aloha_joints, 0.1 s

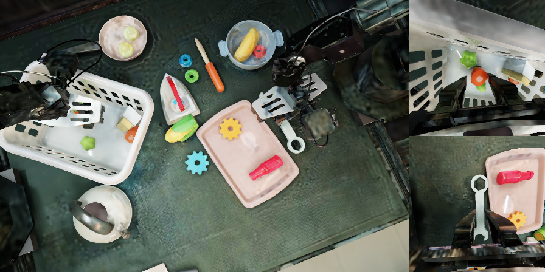R joints -11 0 49 26 48 -126, -14 -217 36, -34 0 -94, -10 99 4, 19. L joints 25 1 42 10 42 -48, 143 210 42, 12 -5 -99, -40 -92 -1, 47. Camera -107 6 701, 17 -6 -98, -35 -94 0
[0.430, 0.025, 0.740, 0.183, 0.739, -0.835, 0.75, -0.193, -0.005, 0.849, 0.450, 0.838, -2.207, 0.30]

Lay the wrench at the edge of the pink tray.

[0.430, 0.025, 0.740, 0.183, 0.739, -0.835, 0.77, -0.199, 0.059, 0.873, 0.458, 0.802, -2.220, 0.05]
